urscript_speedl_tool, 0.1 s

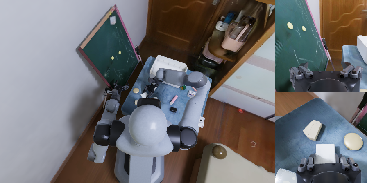R 73 1269 615, -45 87 -21, -44 -1 90, 53. L -120 1164 713, 23 28 93, 97 0 -23, 90. Camera 1289, 1 89 46, 100 -1 0

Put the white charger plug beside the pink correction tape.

speedl(in_tool([0.066, -0.008, -0.149, -0.03, 0.00, 0.02]), a=5) # right
rq_move(222) # right
speedl(in_tool([0.000, 0.000, 0.000, 0.00, 0.00, 0.00]), a=5) # left
rq_move(0) # left
